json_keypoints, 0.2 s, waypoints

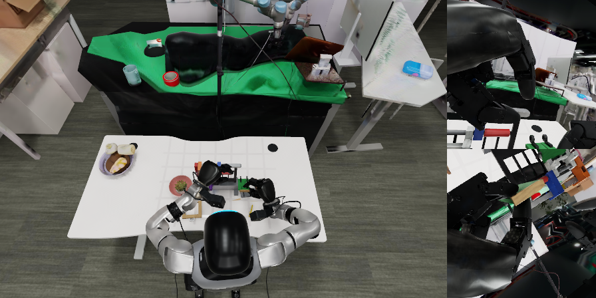R 301 -110 196, 48 77 -42, 50 15 85, 6, tips -8 80 125, 3 95 122, -44 50 62. L 319 -37 268, 22 -69 -69, -40 58 -71, 22, tips -14 -73 125, -13 -105 125, -52 -47 58. Camera -146 11 1138, 57 -3 -82, -7 -100 -1
{"right": {"points": [243.8, -202.6, 246.2, 294.4, -111.8, 184.9, 307.6, -107.9, 207.2], "thumb": [-7.9, 80.0, 124.8], "index": [3.0, 94.7, 121.9], "middle": [-43.7, 50.4, 62.0]}, "left": {"points": [291.8, 45.6, 351.0, 310.2, -24.6, 253.2, 327.0, -49.2, 283.0], "thumb": [-14.3, -72.9, 125.1], "index": [-13.5, -104.6, 124.6], "middle": [-51.6, -47.3, 58.4]}}

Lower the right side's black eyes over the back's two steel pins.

{"right": {"points": [240.1, -200.7, 243.8, 295.1, -101.7, 202.9, 305.7, -102.6, 219.9], "index": [2.8, 95.3, 122.1]}, "left": {"points": [291.8, 45.6, 351.1, 310.9, -25.5, 254.3, 326.5, -48.2, 281.9], "thumb": [-14.4, -72.5, 125.2], "index": [-13.5, -104.8, 124.6]}}
